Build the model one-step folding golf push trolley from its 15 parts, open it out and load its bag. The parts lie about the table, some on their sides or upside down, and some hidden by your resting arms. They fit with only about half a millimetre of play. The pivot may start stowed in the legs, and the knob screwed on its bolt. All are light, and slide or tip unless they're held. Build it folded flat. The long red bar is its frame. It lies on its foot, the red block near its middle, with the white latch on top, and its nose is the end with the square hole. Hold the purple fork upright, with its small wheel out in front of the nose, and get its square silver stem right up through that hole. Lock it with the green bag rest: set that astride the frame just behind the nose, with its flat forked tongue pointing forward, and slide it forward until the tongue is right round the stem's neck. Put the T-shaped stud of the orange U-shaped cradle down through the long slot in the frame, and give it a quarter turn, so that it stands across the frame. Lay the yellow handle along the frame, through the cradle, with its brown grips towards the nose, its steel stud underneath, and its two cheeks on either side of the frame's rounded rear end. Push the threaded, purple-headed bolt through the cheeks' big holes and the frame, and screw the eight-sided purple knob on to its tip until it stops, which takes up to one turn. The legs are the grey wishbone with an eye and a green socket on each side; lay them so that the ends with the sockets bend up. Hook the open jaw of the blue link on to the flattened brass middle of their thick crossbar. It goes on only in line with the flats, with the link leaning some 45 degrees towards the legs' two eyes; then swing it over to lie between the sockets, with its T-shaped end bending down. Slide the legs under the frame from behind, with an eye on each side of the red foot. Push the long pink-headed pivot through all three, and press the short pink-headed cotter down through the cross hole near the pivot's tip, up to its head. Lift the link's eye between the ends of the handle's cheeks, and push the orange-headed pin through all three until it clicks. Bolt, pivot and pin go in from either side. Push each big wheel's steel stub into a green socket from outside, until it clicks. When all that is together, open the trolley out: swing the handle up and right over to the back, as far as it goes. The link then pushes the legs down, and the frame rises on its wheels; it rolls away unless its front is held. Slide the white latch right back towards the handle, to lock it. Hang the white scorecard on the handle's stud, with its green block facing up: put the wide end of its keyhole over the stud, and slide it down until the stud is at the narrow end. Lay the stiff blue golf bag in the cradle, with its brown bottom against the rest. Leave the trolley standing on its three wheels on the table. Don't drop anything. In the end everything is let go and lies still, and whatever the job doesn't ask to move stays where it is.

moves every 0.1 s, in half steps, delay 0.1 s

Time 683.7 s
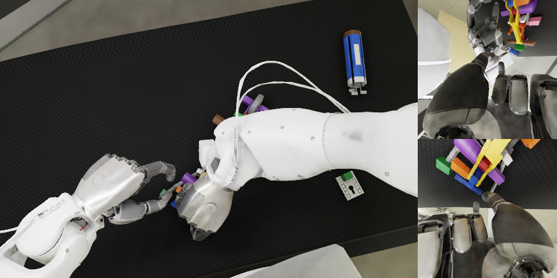C575 R497717267473596498560519578017e570618280 L484685279575566509512473596018e408638187

L502504511487482476500e509538486
L494506511487480476500e509538480
L486508510487478476500e510536476
L478510509485476476500e512532470
L470514507485476476500e514530467
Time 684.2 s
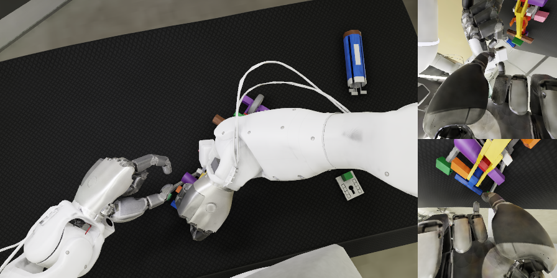C575 R497717267473596498560519578017e570618280 L481686283585549518488485598018e410647181

L463518504484474478500e513528462
L453522501484472480500e514524458
L444524496484472480500e516520455
L437528491483470481500e516514453
L433532485482470483500e515508450
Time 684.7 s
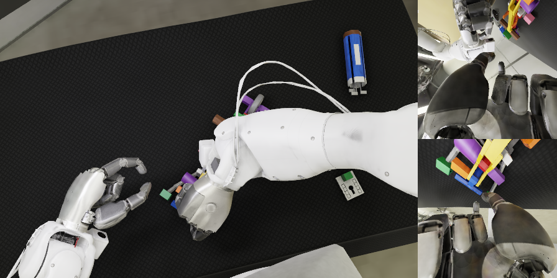C575 R497717267473596498560519578017e570618280 L468691283587536535461504592018e414653170

L426532481484470486500e516504448
L422534475483470488500e516500448
L420536468482470490500e516494448
L418534463482472492500e515488450
L417532459484472492500e514484452
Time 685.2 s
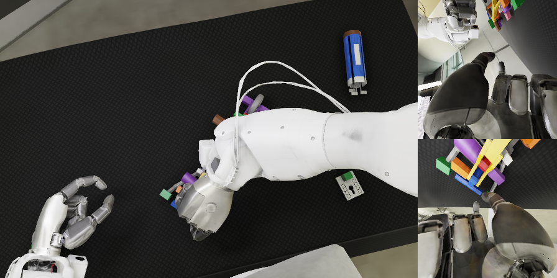C575 R497717267473596498560519578017e570618280 L447700276578534552439523576018e418652157

L419530453485472495500e514480454
L420526451484474497500e515476457
L422522450484476497500e514474460
L427518449486478497500e512472464
L431514449487480500500e511470468
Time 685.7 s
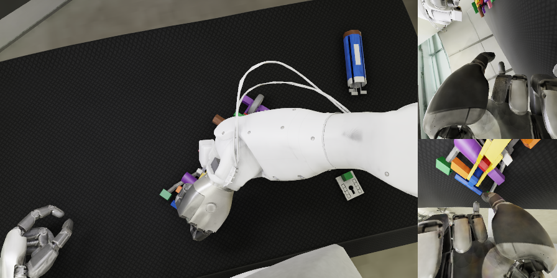C575 R497717267473596498560519578017e570618280 L425706263565539565424534556018e422646146

L437512451487482502500e510470472
L442508454489484502500e508472475
L447504456491484501500e507472479
L452502460491486501500e507474481
L460502467491490501500e505478485
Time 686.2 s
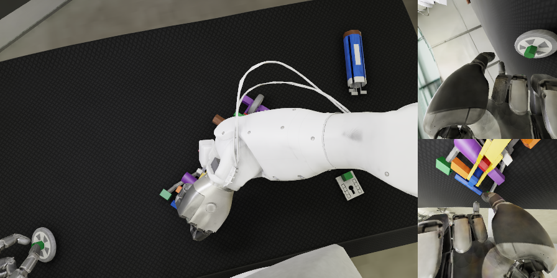C575 R497717267473596498560519578017e570618280 L410707251554547570416538540018e424639140

L467500474493492502500e504482489
L474498478495494502500e503484491
L482498483497494501500e502488494
L491500490e501492496
L495498496e501498498
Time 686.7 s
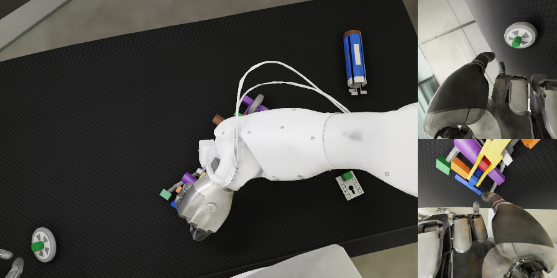C575 R497717267473596498560519578017e570618280 L405707246550550570414538534018e425636138

L496498499
hold
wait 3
L500508500e497502503
L497528501e494514511
L497548501e492526516
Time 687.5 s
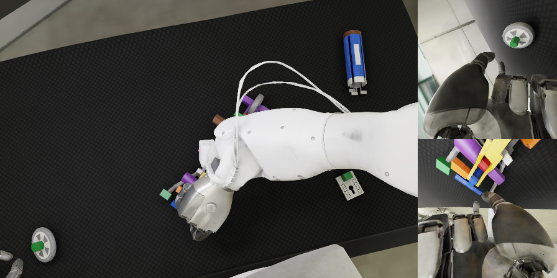C575 R497717267473596498560519578017e570618280 L404710246550550570414539534018e425637139

L499556502e490530522
L501550503e491526520
L501532503e495516515
L499512502e498506506
hold
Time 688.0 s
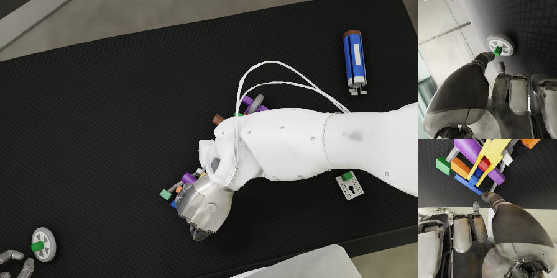C575 R497717267473596498560519578017e570618280 L404721246550550571414539534018e423642143

hold
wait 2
L504502508498500499510
L508506513498500499510
L510508514500500500505
L510510514
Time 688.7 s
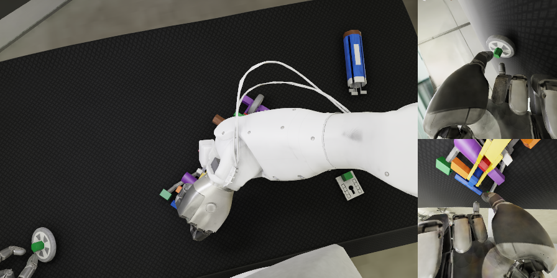C575 R497717267473596498560519578017e570618280 L406722248550550570414539534027e422643145

L510510514
L508508513
L508510513
L509510511
L504504508
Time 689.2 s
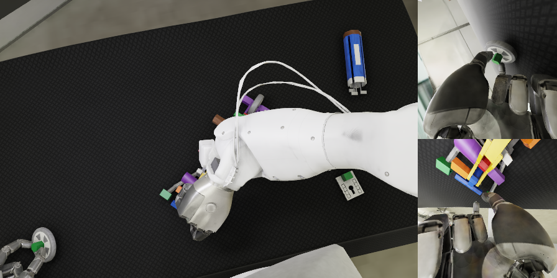C575 R497717267473596498560519578017e570618280 L408725252550550570414539534027e421646147

hold
hold
L500500500498498499472
L500500500498498499472
L500502500500500500487
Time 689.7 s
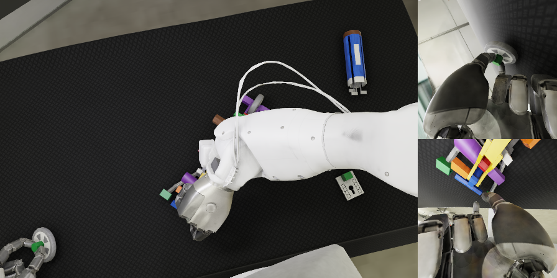C575 R497717267473596498560519578017e570618280 L409725252550551570414539533015e421646147

L500500500500500500487
L501500498500500500487
L501490498
L500476500
L500476500
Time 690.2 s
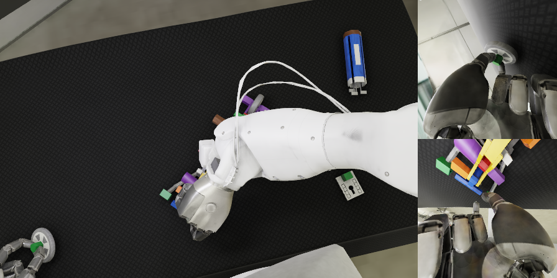C575 R497717267473596498560519578017e570618280 L408722252550551570414539533015e421645146

L503478499
L502474501
L500478500
L501490498
hold
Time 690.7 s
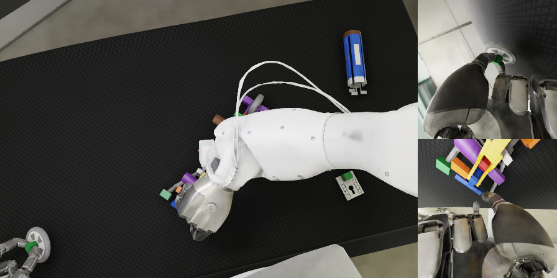C575 R497717267473596498560519578017e570618280 L408717252550551570414539533015e421642145

hold
hold
L508498507499506502490e497502503
L528494522502520505490e493508514
L552490539507540509490e486514527
L570488548507556515490e480518540
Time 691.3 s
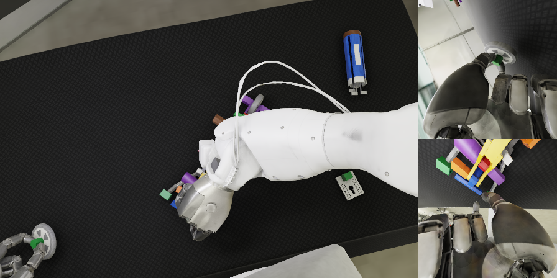C575 R497717267473596498560519578017e570618280 L415716256559551562419535548015e420643148

L578488544506568519490e477516549
L574494532503574522490e474510557
L558498516497574527490e473502559
L534502499491570531490e475494555
L507506486487562531490e479488550
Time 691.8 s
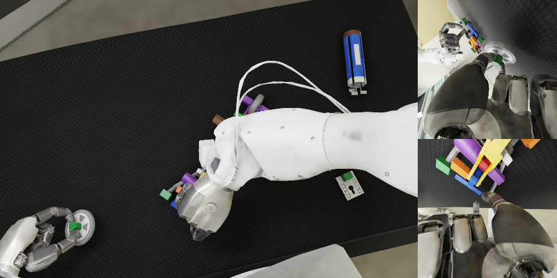C575 R497717267473596498560519578017e570618280 L432716262572568514462523590015e414645161

L484506480483552530490e481484542
L469502479483540526490e486482535
L469498481485526520490e490484524
L479496488489514513490e494490511
L491498497496506505490e498496506
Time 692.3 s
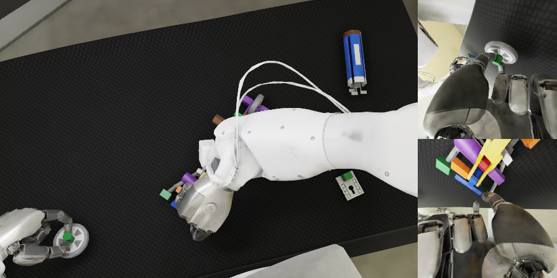C575 R497717267473596498560519578017e570618280 L426718256556581481487532594015e410641169

hold
hold
hold
hold
L498502499499502504490e499500502
L492508497492510510490e499506510
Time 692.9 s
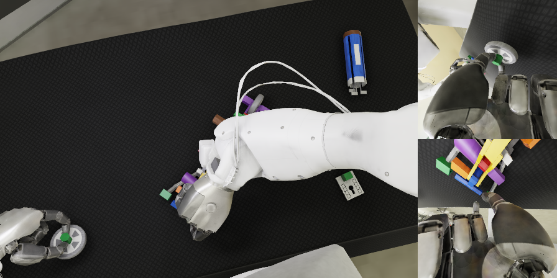C575 R497717267473596498560519578017e570618280 L426718256554582480488532594015e410642171

L483512494483516519490e499514521
L473508499480518527490e499516527
L467504503479518529490e500514532
L468500506483514526490e498510531
L478496507490508518490e499504521
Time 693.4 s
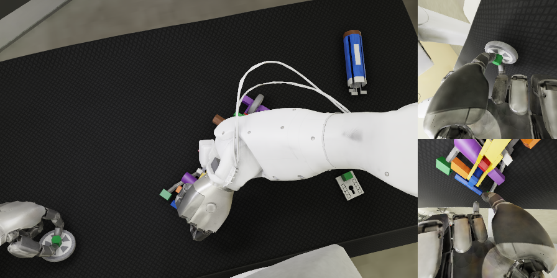C575 R497717267473596498560519578017e570618280 L419720256530586458493546589015e410644176

L492496504496502507490e499502508
L497500501
hold
hold
hold
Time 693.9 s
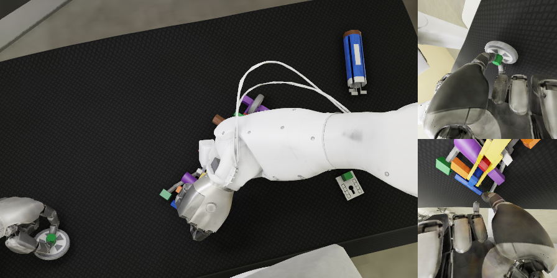C575 R497717267473596498560519578017e570618280 L418720256527586456492547588015e410645178

hold
L500508500
L500516500
L499518502501502498490
L499518502
L499512502
L500506500e496490505
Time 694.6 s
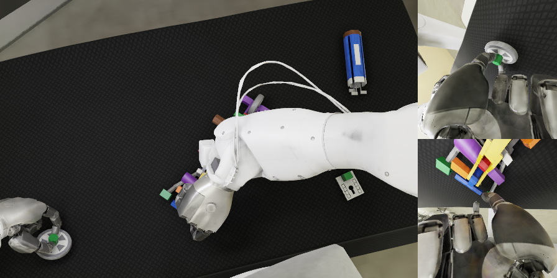C575 R497717267473596498560519578017e570618280 L418724256528585456493548588015e410647179

L500506500e496488505
L497504501
hold
hold
L499500502500500500514
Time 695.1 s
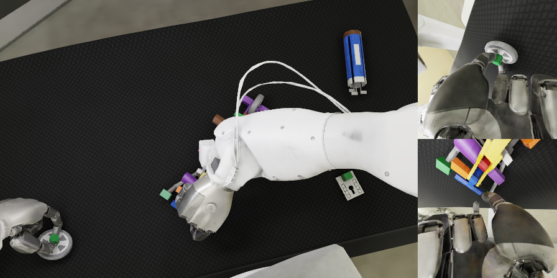C575 R497717267473596498560519578017e570618280 L418725256528585456493548588015e410646180

L499500502500500500511
L500500500500500500507
hold
hold
hold
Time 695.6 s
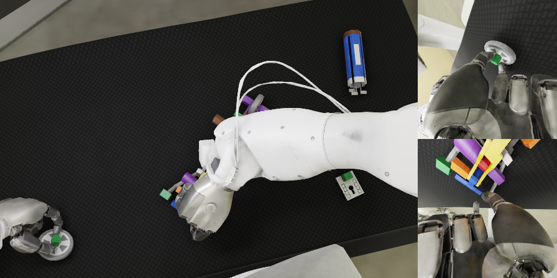C575 R497717267473596498560519578017e570618280 L418725256528585456493548588022e410646180

L498490506
L494480511
L492478512
L492476512
L494476513
L494478513
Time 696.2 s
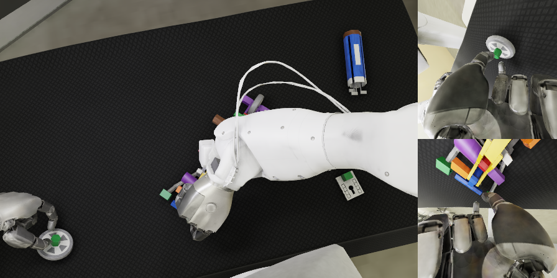C575 R497717267473596498560519578017e570618280 L416719259528585456493548588022e410645181

L496488507e496484507
L499496502e495486502
L497496501
hold
hold
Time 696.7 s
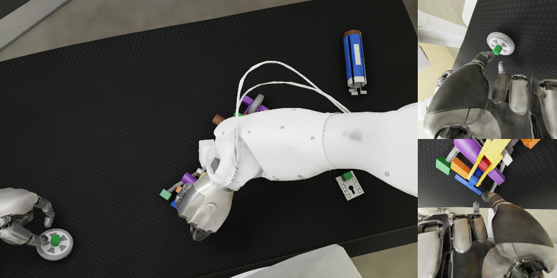C575 R497717267473596498560519578017e573619280 L415717260528585456493547588022e409644182

hold
R498490499492510504500e512500502
R495466502475536512500e546504507
R492438518456564523500e586506508
R494418542444582527500e609510502
R504414563443584529500e615512493
R514428568454572524500e598510487
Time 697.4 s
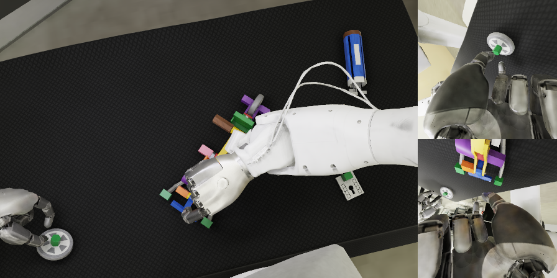C575 R496700274448584483582555518017e589620281 L415717260528585456493547588022e409644182

R515454549471546516500e563506488
R507482522489518507500e525502494
R501496504
R500500500
hold
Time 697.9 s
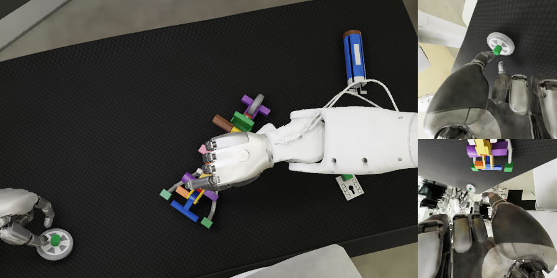C575 R497694281439577484579561494017e601621279 L415717260528585456493547588022e409644182

hold
R501498504498504499500e503500499
R499492515490512503500e511504498
R502482532482526509500e521508495
R506476549477538511500e533512490
R515474567470548513500e541516486
R530476584461558514500e546518482
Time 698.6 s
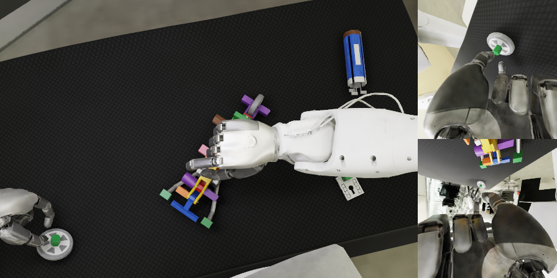C575 R499689291429570490567563461017e607624277 L415717260528585456493547588022e409644182

R547482597456566517500e552520478
R567492606454572518500e556520473
R590506607450576517500e560520468
R613520602444578515500e562520460
R632536590442578516500e562518456
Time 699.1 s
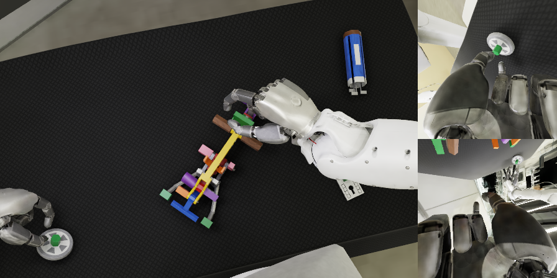C575 R519689319420558514510536407017e622629269 L415717260528585456493547588022e409644182

R647550570442578516500e559514453
R657560548442576514500e558510448
R655566524442572514500e554508447
R648568500442568514500e548506447
R637566482446564515500e544502447
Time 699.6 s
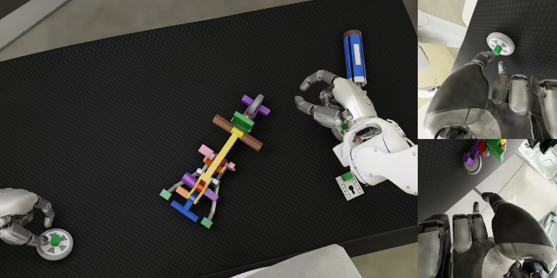C575 R560705330430562535443480421017e637632256 L415717260528585456493547588022e409644182

R622560466451556515500e538500450
R602552457456548512500e533498454
R581542454463542510500e526498460
R563532458470534509500e520496467
R543522466478522507500e515496475
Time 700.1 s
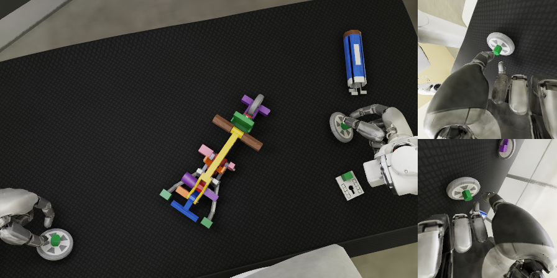C575 R585718320439569539421449466017e645632245 L415717260528585456493547588022e409644182

R524512481488512504500e507498486
R509504493495504502500e502498494
hold
hold
hold
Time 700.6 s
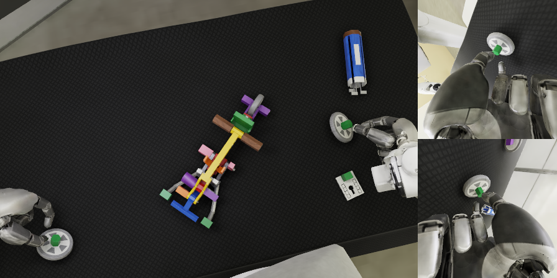C575 R588719317439570538421445473017e646631243 L415717260528585456493547588022e409644182

hold
R495504502500500500511
R489510507501500498511
R487512508501500498506
R485512507
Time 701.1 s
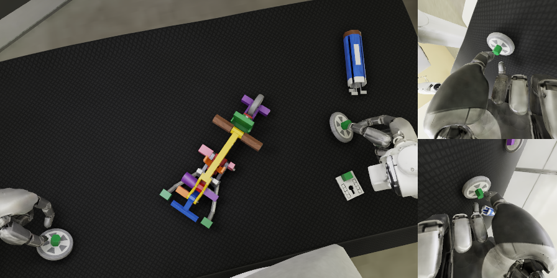C575 R587721318440570538420446473027e645632245 L415717260528585456493547588022e409644182

R487512508
R489512507
R489512507
R489512507e486498523
R492508504e489494519
